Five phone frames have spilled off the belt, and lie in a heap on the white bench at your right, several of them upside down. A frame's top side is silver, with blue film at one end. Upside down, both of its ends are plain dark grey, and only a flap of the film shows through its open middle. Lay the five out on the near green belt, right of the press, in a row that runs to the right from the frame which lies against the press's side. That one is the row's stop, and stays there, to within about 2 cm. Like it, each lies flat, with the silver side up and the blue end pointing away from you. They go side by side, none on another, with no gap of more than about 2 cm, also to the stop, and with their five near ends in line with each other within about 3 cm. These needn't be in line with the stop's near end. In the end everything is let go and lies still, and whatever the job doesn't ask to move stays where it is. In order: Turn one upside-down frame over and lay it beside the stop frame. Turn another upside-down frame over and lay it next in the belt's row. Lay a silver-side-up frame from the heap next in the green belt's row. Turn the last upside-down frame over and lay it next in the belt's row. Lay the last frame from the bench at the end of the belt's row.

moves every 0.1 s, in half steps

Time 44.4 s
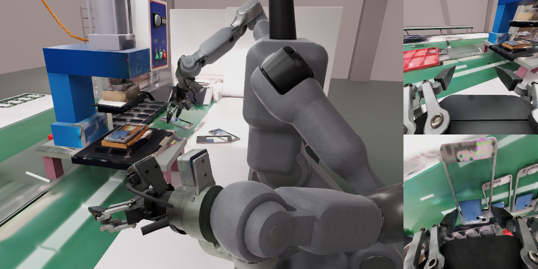C521 R463619585467592520455503411076e558496589 L457581364420527554556502583088e594588360

R433512534500482496490
R434516532497482492490
R432518532494478489490
R446510529497484492490
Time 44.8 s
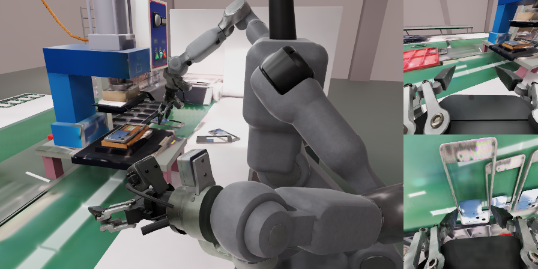C521 R451623589470595512469502405076e544495586 L457581364420527554556502583088e594588360

R454518526496486489490e426496470
R453530519491478485490e405502459
R467532525498486490490
R489536521
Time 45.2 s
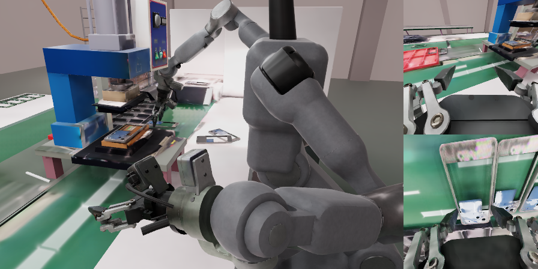C521 R444628593476597505479500402076e531496581 L457581364420527554556502583088e594588360

R500530504
R496518500e472492479
R492506499e472482475
R498502506
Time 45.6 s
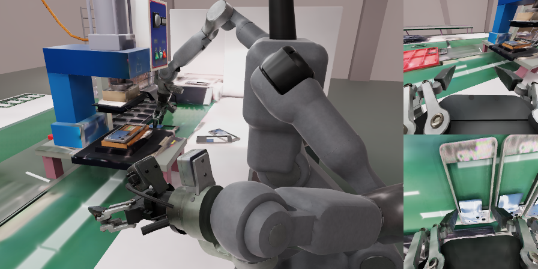C521 R444632592477597505479500402076e527496578 L457581364420527554556502583088e594588360

R498500506502500501514
R497498501500500500506
hold
R496498500
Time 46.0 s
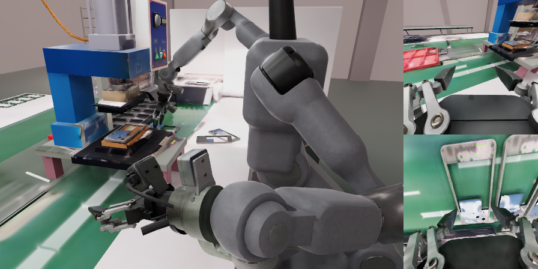C521 R444632593477597505479500402082e527496578 L457581364420527554556502583088e594588360

R496498500
hold
R498484499
R498470499
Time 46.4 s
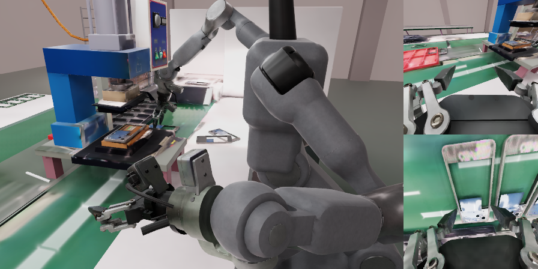C521 R444630593477597505479500402082e528494577 L457581364420527554556502583088e594588360

R508446497501500503506e513450480
R522434494499500502506e524436475
R554428491
R576430485
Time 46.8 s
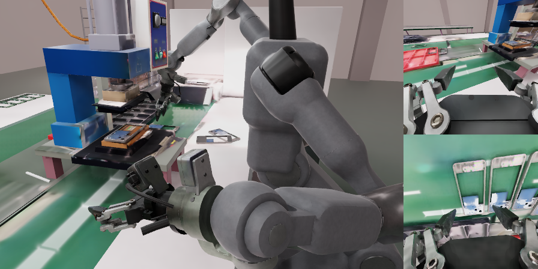C521 R451618591476597505479500402087e533484575 L457581364420527554556502583088e594588360

R554458486e550454491
R518484493e512478488
hold
hold
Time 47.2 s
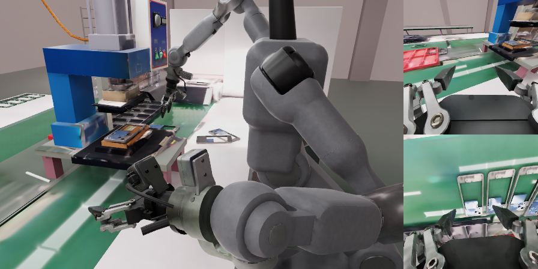C521 R455614590476597505479500402087e539479574 L457581364420527554556502583088e594588360

hold
hold
R513500490501516498500
R528500480500532496500
R545498467499536493500
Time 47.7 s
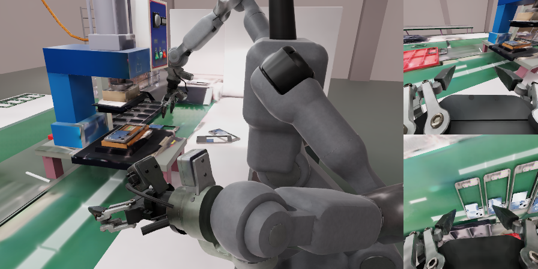C521 R459614587479597508463500407087e539477572 L457581364420527554556502583088e594588360

R552498466498536495500e496462463
R558500462498534495500e501462463
R564500462499534493500
R562500457496534494500
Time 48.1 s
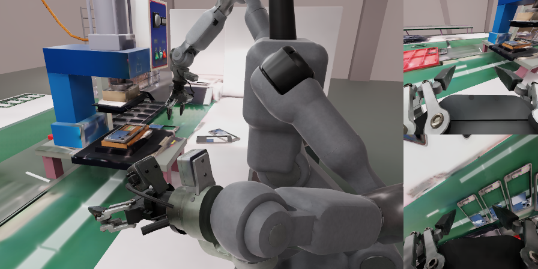C521 R470614579485598510439499420087e540470566 L457581364420527554556502583088e594588360

R559500458496536494500
R557502464496536494500
R552502466498534495500
R548502469497536497500
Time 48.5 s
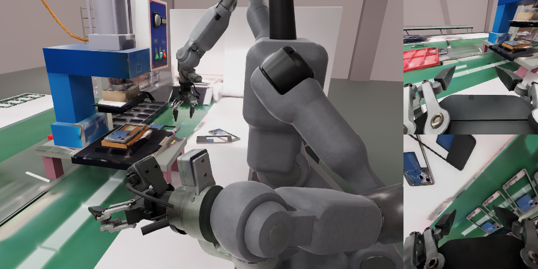C521 R481615572491599511420499440087e542466563 L457581364420527554556502583088e594588360

R544504469495536496500
R542504473494534498500
R539504475494534498500
R537504475493536497500
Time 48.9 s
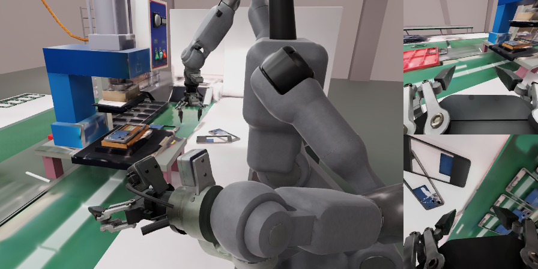C521 R489615566495600508407499464087e545465562 L457581364420527554556502583088e594588360

R532504477494536498500
R531504479494536498500
R530506480494536499500
R528506481494538499500
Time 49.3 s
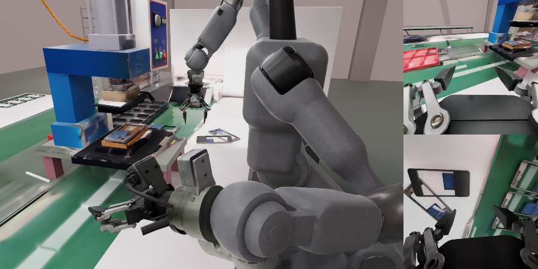C521 R495616562498600505400499492087e547465564 L457581364420527554556502583088e594588360

R526506481494536499500
R522504484493536501500
R520504485493536501500
R517504486493536501500
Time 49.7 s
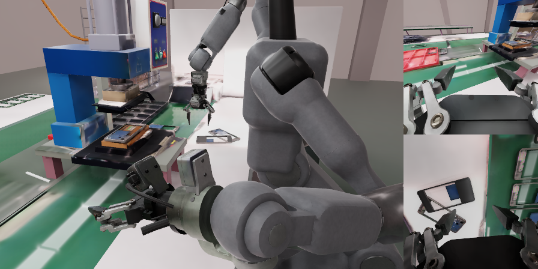C521 R499617559499600501402499519087e552466566 L457581364420527554556502583088e594588360

R517506486495536502500
R517506486494538504500
R517506486492538503500
R514504487494536504500
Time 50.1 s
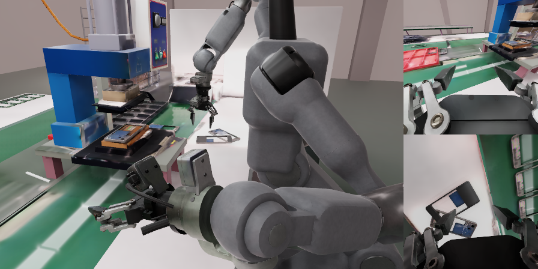C521 R502618557497600498411498546087e557468570 L457581364420527554556502583088e594588360

R512504488494536504500
R512504488494536504500
R511506490494536504500e508496497
R512506488494536504500e501488487
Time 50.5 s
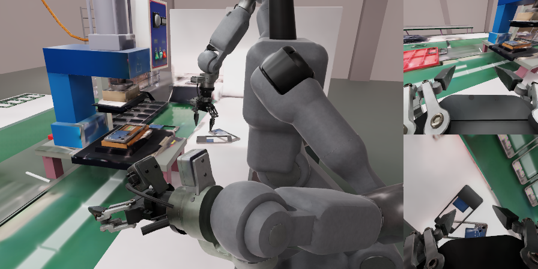C521 R504619554492600495427498569087e561469572 L457581364420527554556502583088e594588360

R515504496498536504500
R516504494498536504500
R514504488496536505500e502490490
R512506488496536505500e494484484
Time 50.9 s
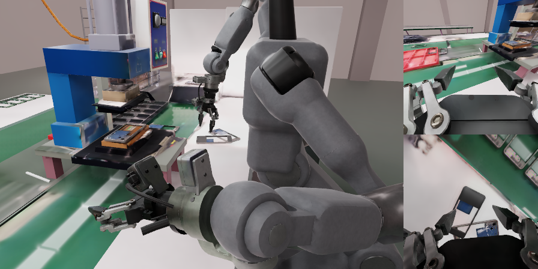C521 R506619553488599496449497586087e563468571 L457581364420527554556502583088e594588360

R516506494498536504500
R516506489498536506500
R512506488498536506500e507498499
R512506488498534506500e501498498
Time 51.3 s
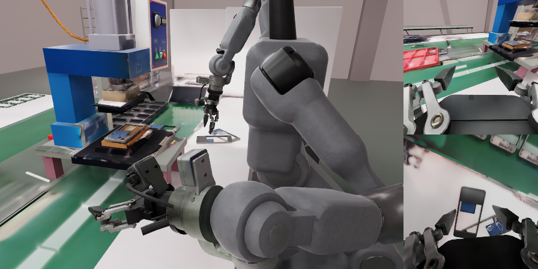C521 R508621552483599499475497597087e564467570 L457581364420527554556502583088e594588360

R512506492498530504500
R510504491498522504500
R507504490498522504500
R509504489498528504500
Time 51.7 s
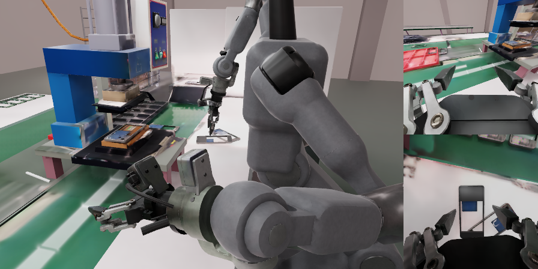C521 R510621551481598503494496600087e565468571 L457581364420527554556502583088e594588360

R507502490498522504500
R501502492498508504500
R497500497
R499500497
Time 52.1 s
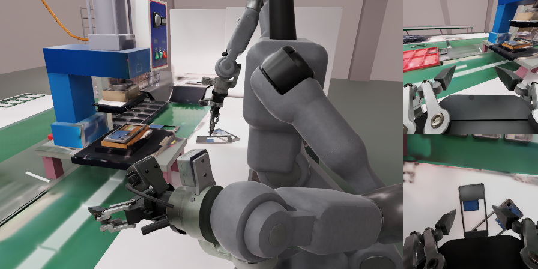C521 R511622550479598503501497600087e565469572 L457581364420527554556502583088e594588360

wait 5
R500530500
R501558498501500498500
R506546496
R503528497
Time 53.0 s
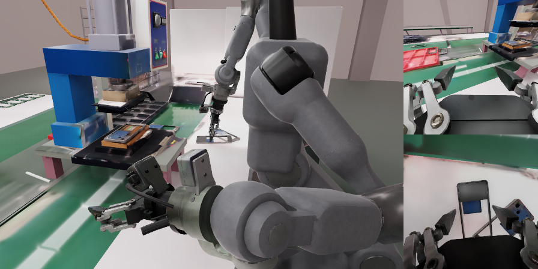C521 R511629550480598503501497600087e560476578 L457581364420527554556502583088e594588360

R497524501
R500518500
R500508500
R497500501500500500493
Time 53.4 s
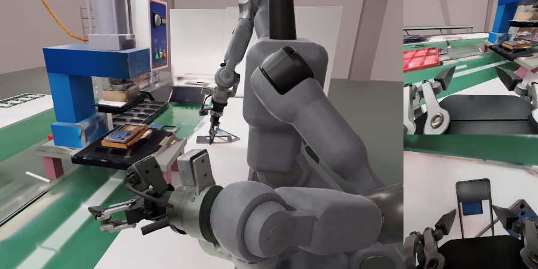C521 R511632550480598503501497600087e559478579 L457581364420527554556502583088e594588360

R497500501500500500493
R497500501500500500486
R499500502500500500486
R499500502500500500487
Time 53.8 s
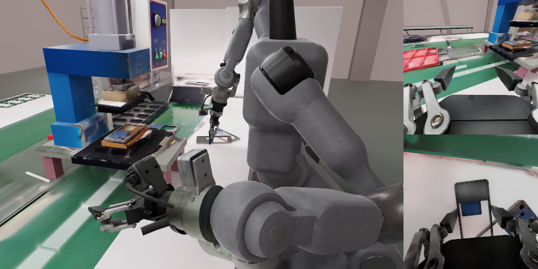C521 R511632550480598503501497600077e558478579 L457581364420527554556502583088e594588360

R500500500500500500490
R500500500501500498493
R500500500501500498493
R502486501
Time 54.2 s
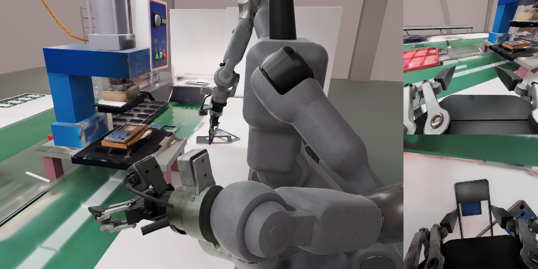C521 R511631550481598503501497600076e559477579 L457581364420527554556502583088e594588360

R502472501
R498446499
R498430499
R495452502
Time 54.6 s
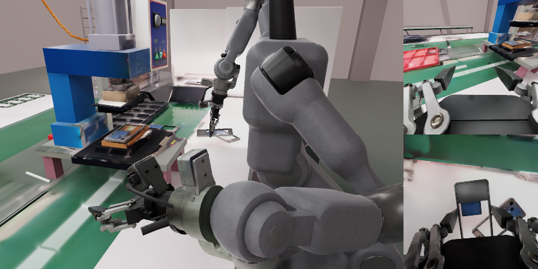C521 R511622550481598503501497600076e565470573 L457581364420527554556502583088e594588360

R495482502
R503498499
hold
hold
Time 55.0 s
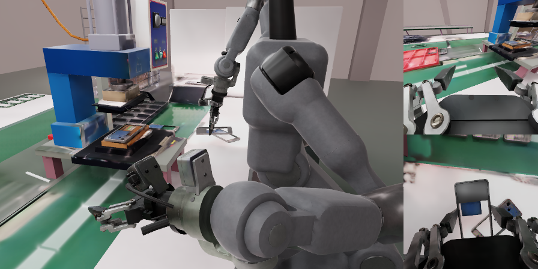C521 R511621550481598504501496600076e566468571 L457581364420527554556502583088e594588360

hold
hold
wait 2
R493496497500486509490
R487494494499470517490
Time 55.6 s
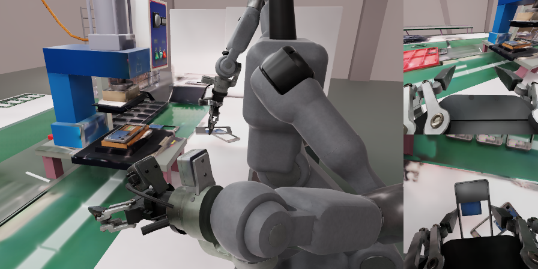C521 R509620549476597502492496600076e568468571 L457581364420527554556502583088e594588360

R488496493497468516490
R490496493499468513490
R487496494499466513490
R484496497500466511490
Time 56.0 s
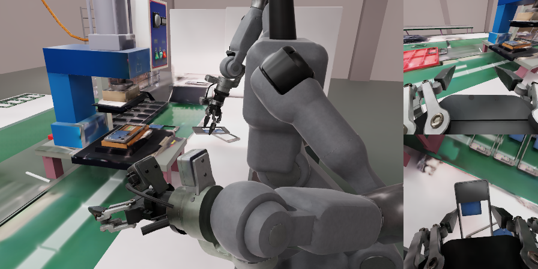C521 R507619547467594493467495594076e571467570 L457581364420527554556502583088e594588360

R484498502500466509490
R483498499500466509490
R487500501502466505490
R487500501501464503490
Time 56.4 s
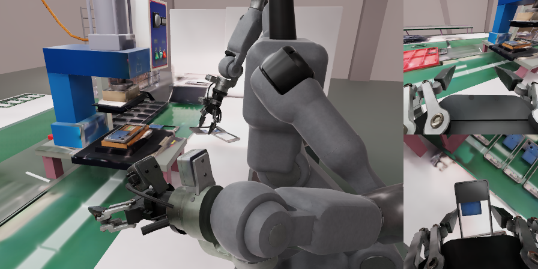C521 R504618545465592484443493582076e570467570 L457581364420527554556502583088e594588360

R485502500501462503490
R482504501503462503490
R483506499503462499490
R484506497503462499490
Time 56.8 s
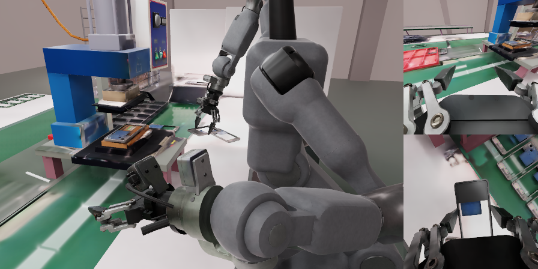C521 R502619544471593476422491562076e565468571 L457581364420527554556502583088e594588360

R483508499503462497490
R486512498504464495490
R483514499504462495490
R486516496505462493490
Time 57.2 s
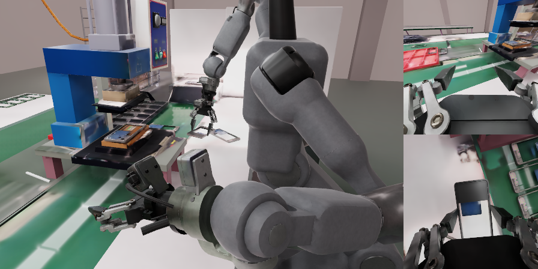C521 R500621543481594472408493538076e557470572 L457581364420527554556502583088e594588360

R487516501508464492490
R487518499508462491490
R488520497509462489490
R486520496509464489490
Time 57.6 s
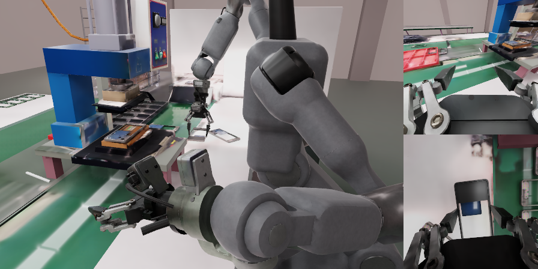C521 R498625543496597475401499511076e545472570 L457581364420527554556502583088e594588360

R490526498505478493490
R494534499501494498490
R502530501
R502522501
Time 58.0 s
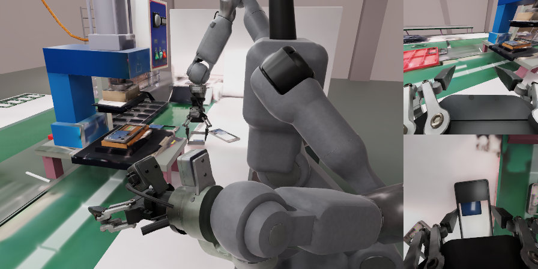C521 R497630542499597476400500505076e538475569 L457581364420527554556502583088e594588360

R499512502
R499508502
R497504503500500500514
R499502502500500500506
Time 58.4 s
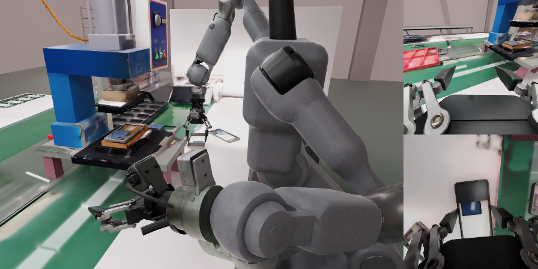C521 R497631543499597476400500505080e537476570 L457581364420527554556502583088e594588360

hold
hold
hold
hold
R499486502
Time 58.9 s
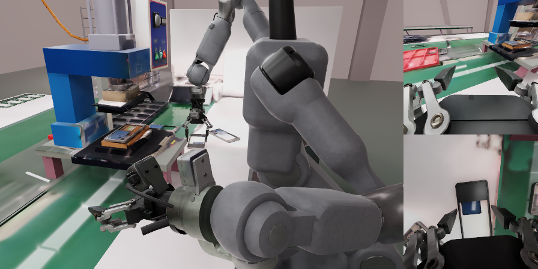C521 R497631543499597476400501505082e538475570 L457581364420527554556502583088e594588360

R500472500
R498448499499500502506
R499430497500500500506
R496452500
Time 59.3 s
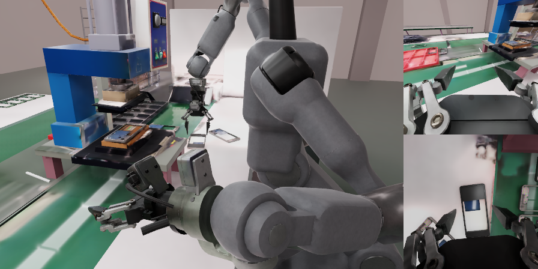C521 R497621543499597476400501506086e544470567 L457581364420527554556502583088e594588360

R496482500
hold
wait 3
R502498516496500500500
R503498534493500501500
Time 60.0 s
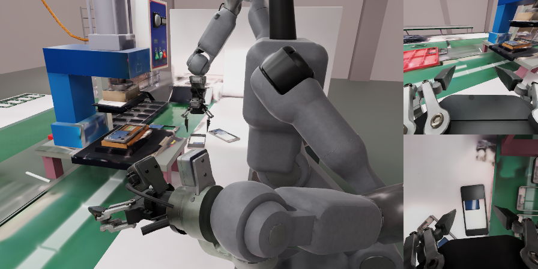C521 R498620544499596474400501505087e546469567 L457581364420527554556502583088e594588360

R500500546492502503500
R500500539492502503500
R498502536493502501500
R497502532493502501500
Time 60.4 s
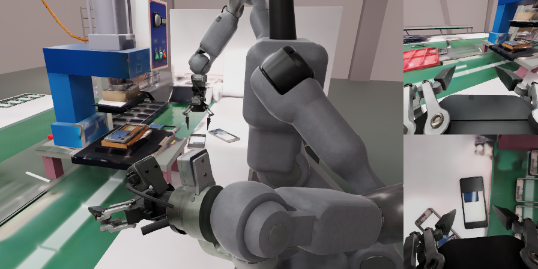C521 R498619551498595468400500505087e549472571 L457581364420527554556502583088e594588360

R498504530491502500500
R501504527491502500500
R499504528493502501500
R501504527493500501500
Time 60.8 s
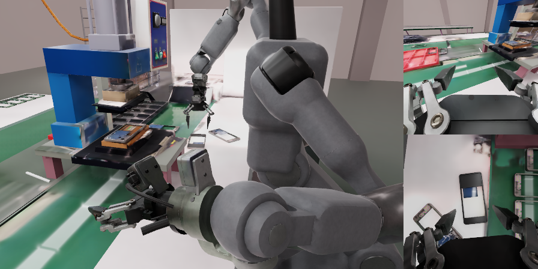C521 R498620555498592462400500505087e551475575 L457581364420527554556502583088e594588360

R500506526491500500500
R500508526491502500500
R500508524493502501500
R500506520494500499500e523530527
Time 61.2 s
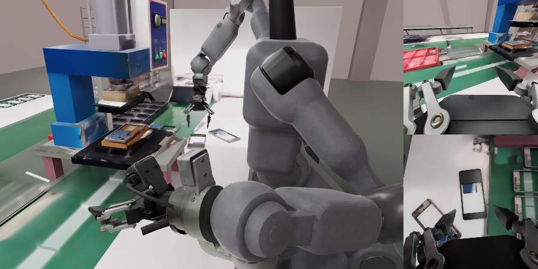C521 R499621560498590457400500505087e552479579 L457581364420527554556502583088e594588360

R501506518496500500500e525530528
R494504515495500502500
R496502514495500502500
R496504514496500500500e521528522
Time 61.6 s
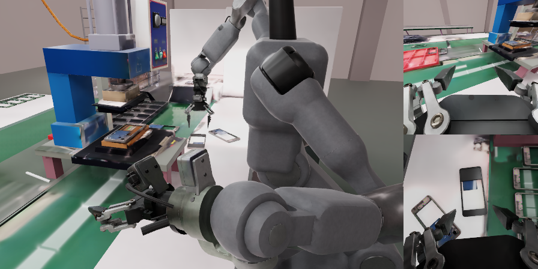C521 R499621562498588453400500504087e556483582 L457581364420527554556502583088e594588360

R500504511e525530524
R493502506
R492498503
R497500503
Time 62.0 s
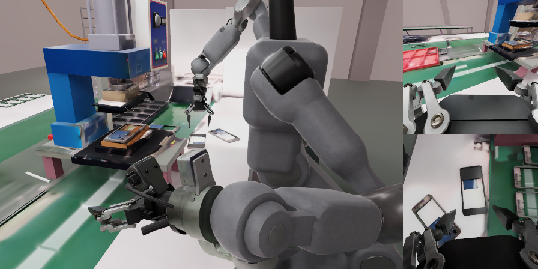C521 R499622563498588452400500504087e558487585 L457581364420527554556502583088e594588360

R497500503
hold
hold
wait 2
R499530502497500501500
